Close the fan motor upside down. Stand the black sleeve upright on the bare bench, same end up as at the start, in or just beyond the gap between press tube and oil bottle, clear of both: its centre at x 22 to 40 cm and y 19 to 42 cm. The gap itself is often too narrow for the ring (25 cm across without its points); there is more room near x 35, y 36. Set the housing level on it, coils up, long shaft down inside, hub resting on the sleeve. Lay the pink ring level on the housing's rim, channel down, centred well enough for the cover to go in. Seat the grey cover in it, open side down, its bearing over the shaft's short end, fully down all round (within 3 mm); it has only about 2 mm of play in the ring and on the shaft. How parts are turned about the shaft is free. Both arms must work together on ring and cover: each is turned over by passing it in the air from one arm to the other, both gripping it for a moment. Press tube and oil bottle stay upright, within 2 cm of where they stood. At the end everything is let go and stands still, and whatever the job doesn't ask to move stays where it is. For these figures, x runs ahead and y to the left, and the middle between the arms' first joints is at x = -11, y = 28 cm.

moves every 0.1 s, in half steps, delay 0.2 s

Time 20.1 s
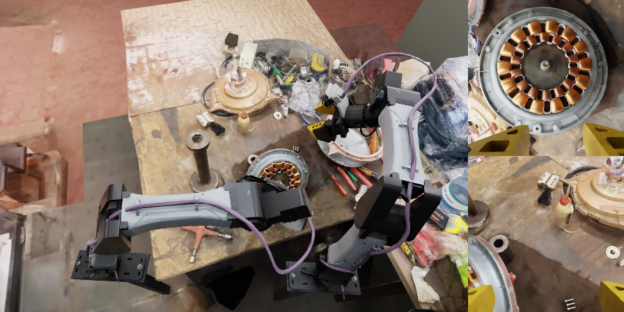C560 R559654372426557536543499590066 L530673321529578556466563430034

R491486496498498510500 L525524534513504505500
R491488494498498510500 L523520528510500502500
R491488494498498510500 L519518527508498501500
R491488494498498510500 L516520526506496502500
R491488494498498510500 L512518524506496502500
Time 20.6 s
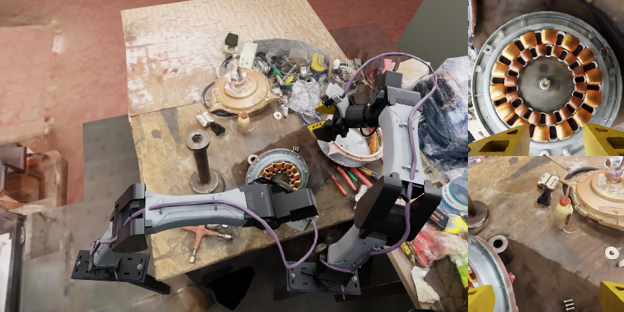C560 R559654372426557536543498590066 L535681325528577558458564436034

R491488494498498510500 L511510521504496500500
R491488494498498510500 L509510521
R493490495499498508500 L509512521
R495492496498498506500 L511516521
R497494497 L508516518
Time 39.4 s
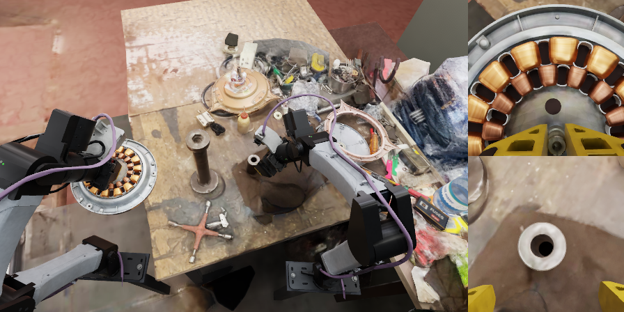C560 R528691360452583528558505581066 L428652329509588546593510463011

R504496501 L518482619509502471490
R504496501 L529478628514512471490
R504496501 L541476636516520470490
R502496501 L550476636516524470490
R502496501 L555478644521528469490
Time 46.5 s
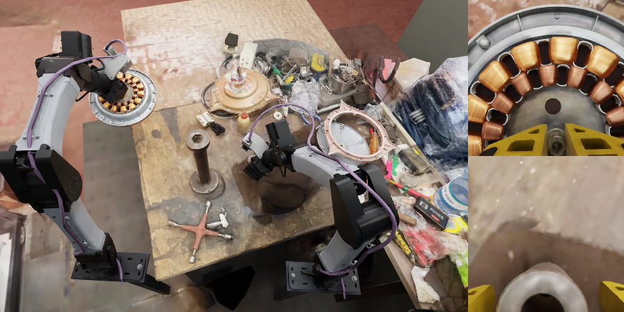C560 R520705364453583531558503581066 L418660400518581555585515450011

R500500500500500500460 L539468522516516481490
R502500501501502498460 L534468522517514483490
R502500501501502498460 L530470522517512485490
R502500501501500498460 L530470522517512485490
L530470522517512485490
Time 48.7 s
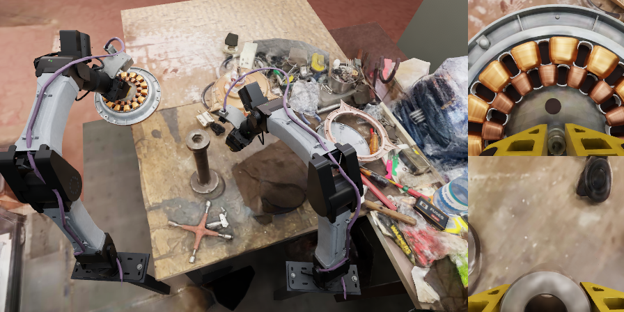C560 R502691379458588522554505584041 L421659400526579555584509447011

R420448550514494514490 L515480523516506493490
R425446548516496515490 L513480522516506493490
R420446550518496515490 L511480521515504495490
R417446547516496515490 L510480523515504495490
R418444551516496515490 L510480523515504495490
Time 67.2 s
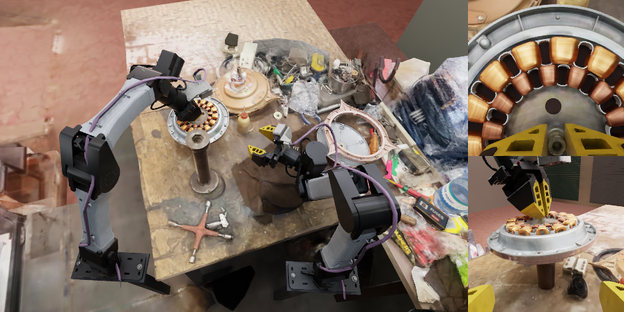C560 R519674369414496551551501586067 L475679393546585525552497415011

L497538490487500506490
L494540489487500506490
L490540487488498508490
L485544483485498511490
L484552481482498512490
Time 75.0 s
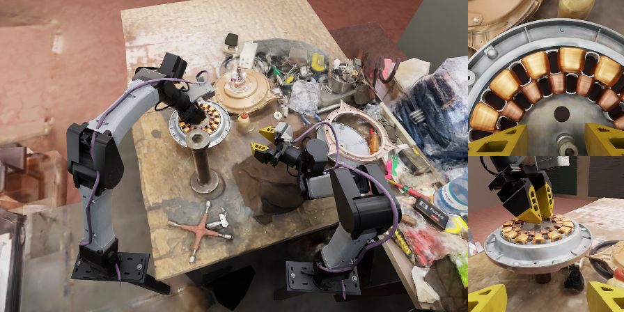C560 R522676371416500554554505584050 L476683395547585524551496414036

R567488543469532490500 L468482462482498512500
R569498531465532491500 L465478458480496512500
R572498524463532490500 L462478455477494510500
R573496511463532490500 L461496452467486507500
R574492503464530488500 L461512450458480503500
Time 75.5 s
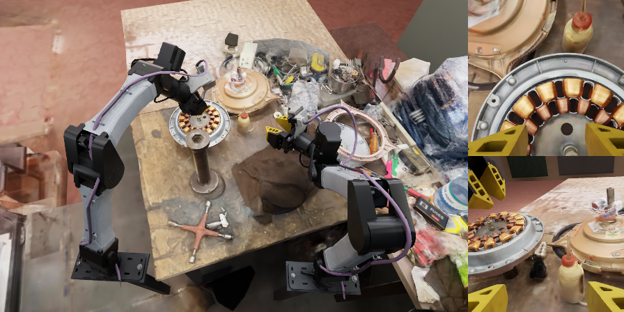C560 R534672381428514568569516570050 L479672399552580530550500413037

R572490492466530489500 L467530448448472497500
R571492483464530488500 L473542449440468494500
R569496478463530490500 L477548450435466492500
R567496477463528490500 L478546453433466489500
R565504493461530491500 L478548457431464490500
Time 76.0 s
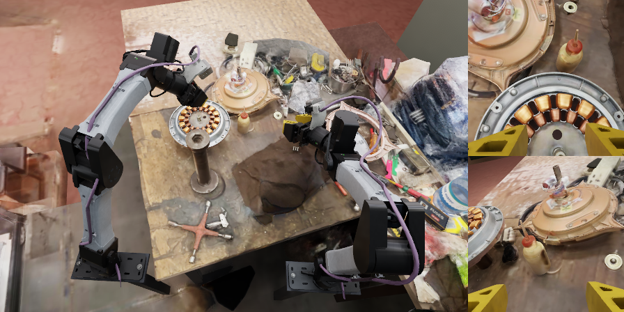C560 R547669382442531575581524553050 L479665399559575530555491417037

R561512509460530493500 L479558460429464489500
R556522526460532493500 L480560462426466490500
R558540538455534493500 L482564463425466490500
R560550539453538494500 L483562466424468492500
R563548536455540493500 L482562465422468491500
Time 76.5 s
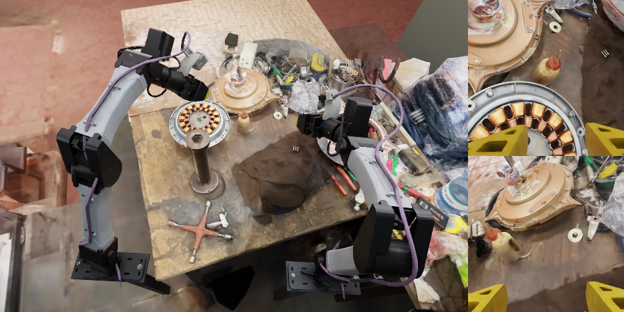C560 R560668385459552575591530529050 L482659397569568525562462431037

R564544529458540492500 L483558466422470491500
R564542527458540492500 L482560465421470493500
R567544522457540490500 L483558467421470493500
R566546517457540490500 L483558467419472492500
R567550509456540487500 L483558467419472494500
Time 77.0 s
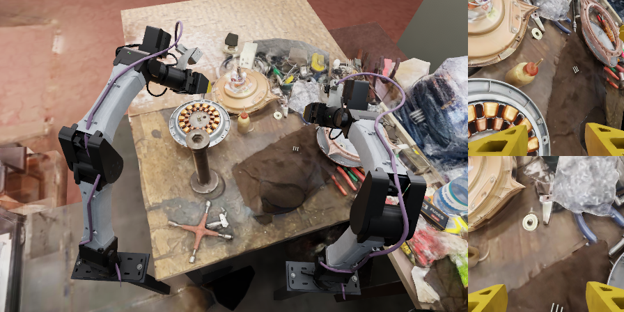C560 R571677395477572566596529501050 L484656397578560518560438450037

R568550503456538485500 L482556469419474494500
R565554498459536484500 L481556471417474493500
R561556492461534485500 L483554472417476493500
R542540486470526488500 L481562473427480499500
R532538489478518489500 L482560474428482502500
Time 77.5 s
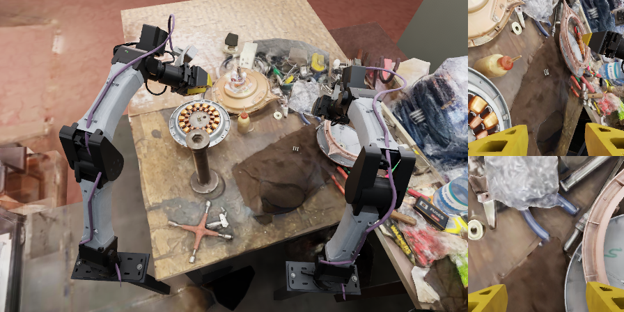C560 R582685401495587550595519475050 L485653396585552512553419475037

R524534494486514492500 L482560474430482503500
R521532502490510494500 L482562476432484503500
R517530507493508495500 L481560477426482501500
R515524506495506496500 L482558480425482500500
R511514504500506496500 L481560482432484503500
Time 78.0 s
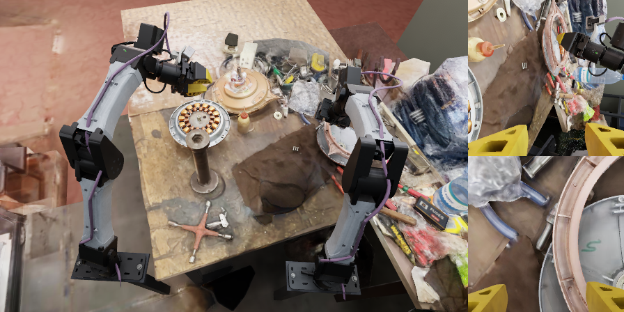C560 R587693400503592539593512465050 L486650396589545507545411495037

R509504506501504496500 L481558482430486503500
R509500506501504496500 L483554483426486501500
R507500503 L483556483432486503500
R507500503 L482558480428486504500
R506500502 L482556480424486502500
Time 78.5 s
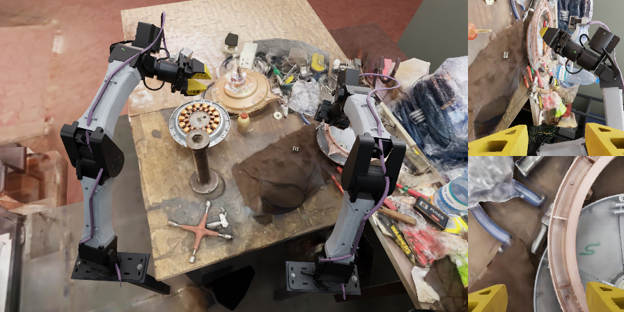C560 R587696401504593538593511464050 L486647396592538504538408512037

R507500503 L481558482428488504500
R506500502 L482560486433490506500
R506500502 L484564487442490510500
R506500502 L484568485448492512500
R506500502 L484570485454492514500
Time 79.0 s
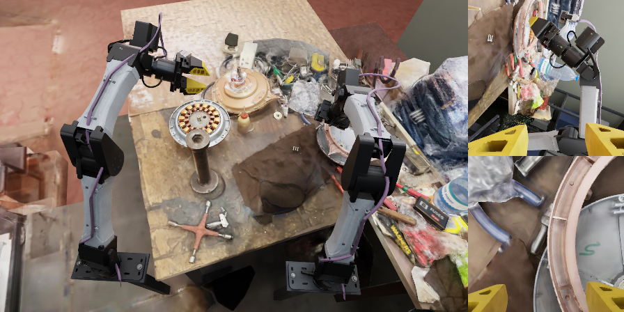C560 R587696401504593538593510464050 L485644395595531500530410530037

R506500502 L484572485456494515500
R506500502 L484572487457494516500
R504500501 L484574487457492516500
L484574487457492516500
L484574487459492516500
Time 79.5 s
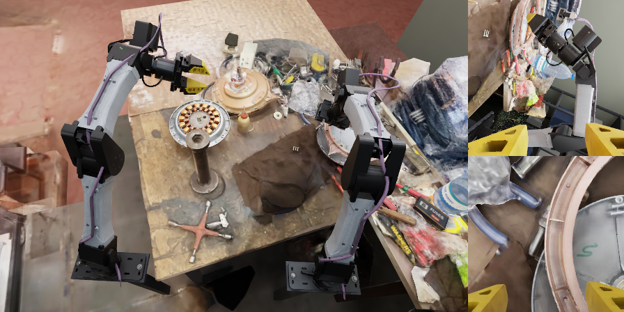C560 R588696401505592538593510463050 L485643395595530499529410533037

L484572485459494516500
L482568485459494516500
L482568485459494516500
L482568485461494517500
L484570487461494517500
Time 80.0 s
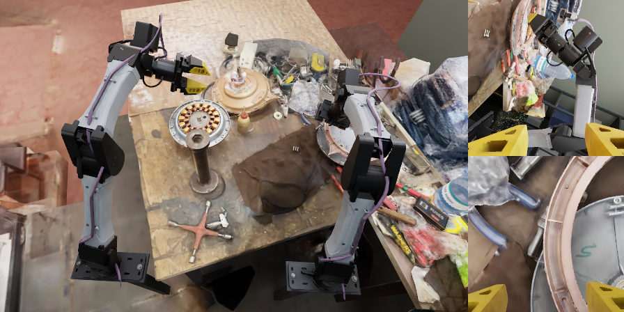C560 R588696401506592538592509463050 L485644395595530498529410534037

L484570487461494517500
L484570487461494517500
L484572487461494517500
L484574487461494517500
L484574487461494517500
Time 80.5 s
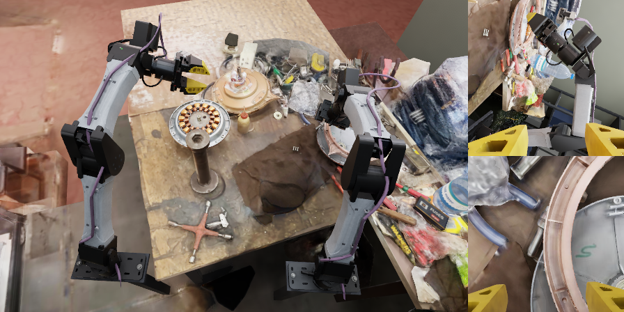C560 R588696401506592538592509463050 L485643395595530498529410534037

L484574487461494517500
L484574487461494517500
L484574487459494516500
L484572487461494517500
L485564488466494515500
L489552485471494514500
L489544485473494513500
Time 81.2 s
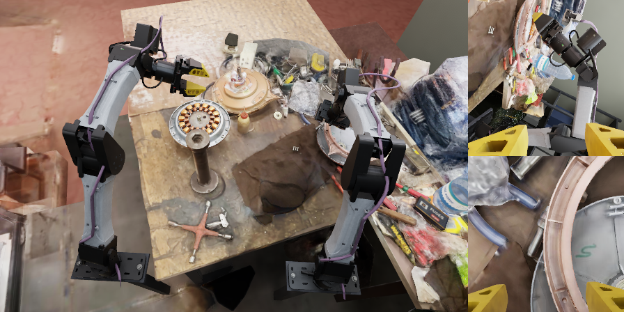C560 R588696401506592538592509463050 L485646395595531497529413539037

L491534486478494513500
L491530486479496511500
L491530486479496511500
L489530483479496511500
R504508501 L489530483478496513500
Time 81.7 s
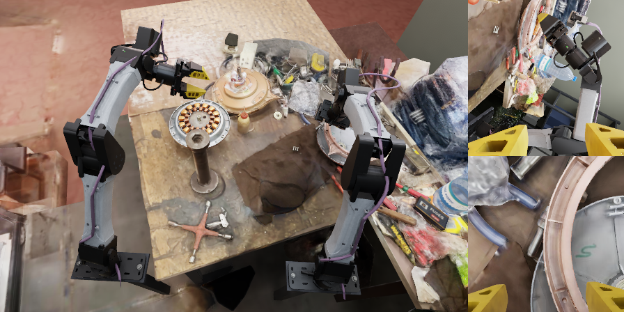C560 R588696401506592538592509463050 L485649395595532497530414541037

R507514505503500499500 L489530485478496513500
R513530511506502500500 L489528485479496511500
R517540517509502499500 L491528486479496511500
R515542512506500500500 L491530486479496511500
R511542511 L491530486479496511500
R506536511504498500500 L491530486479496511500
R505532510 L491530486479496511500
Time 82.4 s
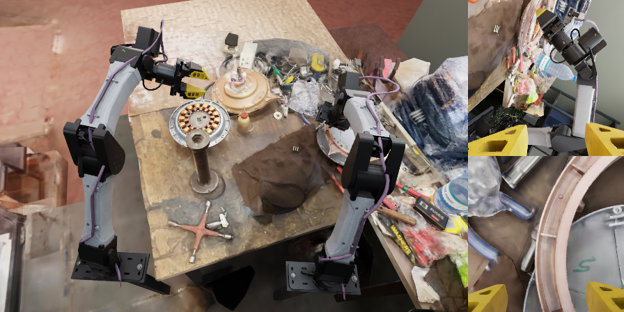C560 R590700403507591540592510462050 L485649395595532497530414541037

R504528506 L491530486479496511500
R503528503 L491528486479496511500
R501528503 L492526488481496510500
R501530503 L494520489484498507500
R500528500 L495518491487498506500
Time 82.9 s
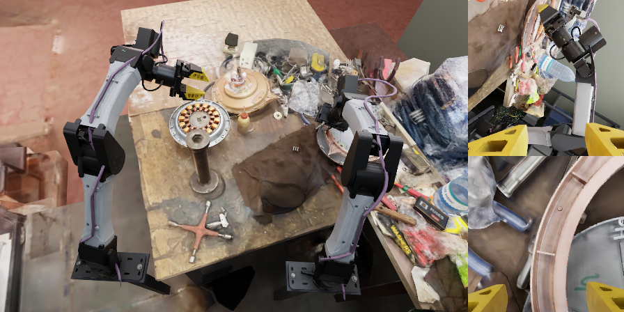C560 R591703406507590542592510462050 L484650395594534497532416544037

R500524500 L495516491488498504500
R500520500 L497514492490498505500
R500516500 L497514492490498503500
R501514498 L497506492492498503500
R499512497 L497504492490500503500
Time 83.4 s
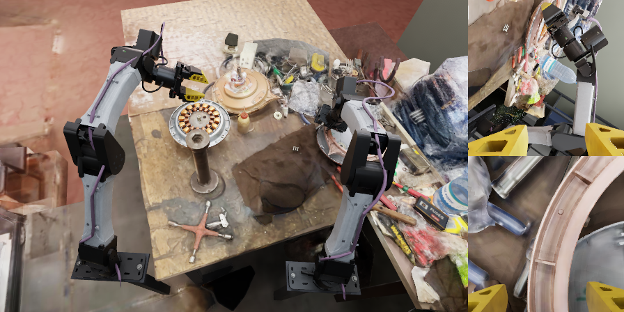C560 R591706407507590542592510462050 L484651394594535496533418547037

R499510497 L497496492493500502500
R499510497 L497496492493500502500
R500510496 L497502492493500502500
R500510496 L497502492493500502500
R500510496 L498502493493500502500
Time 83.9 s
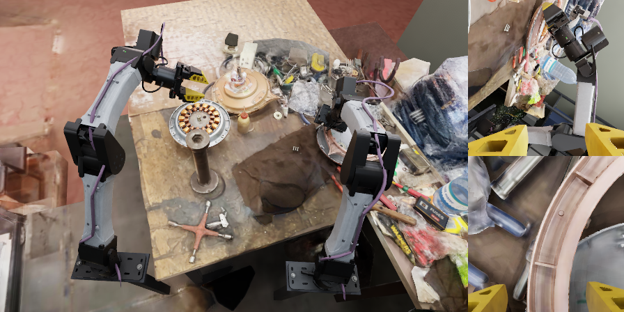C560 R591707407507590542592510462050 L484652394593536496533418547037

R500510496 L498502493493500502500
R500510496 L498502493493500502500
R500510496 L498502493493500502500
R498508495 L498502493493500502500
R496504499 L498502493
R496502499 L500502496
R496502499
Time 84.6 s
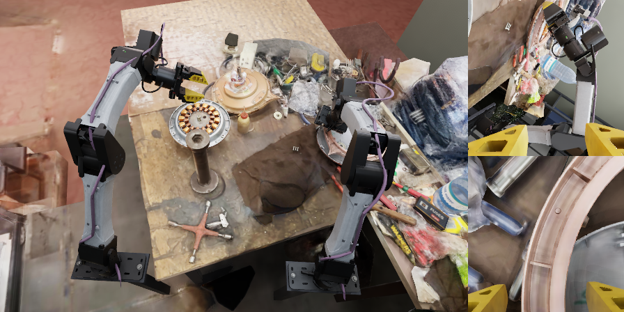C560 R592707406508590542592510462050 L483652394593536496533419549037

R496504499
R496504499
R496502499
R497502497
R497504497
R497504497
R496502499
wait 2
